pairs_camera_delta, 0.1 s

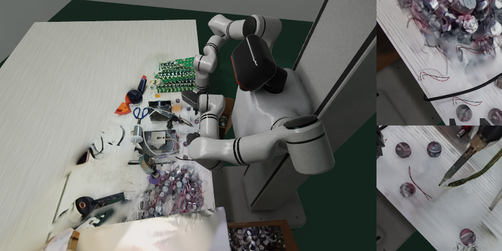R 59 -58 1154, 0 60 80, -75 -53 40, 38. L 71 116 1021, 0 60 80, -85 -42 31, 38. Camera 924, 0 -61 -79

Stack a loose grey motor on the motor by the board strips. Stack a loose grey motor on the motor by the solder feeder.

R: position x=-6 y=+12 z=+4 rotation rx=-0.2 ry=-0.1 rz=+0.0 grip=-1 | L: position x=-3 y=+9 z=+7 rotation rx=+0.0 ry=-0.1 rz=-0.1 grip=-1
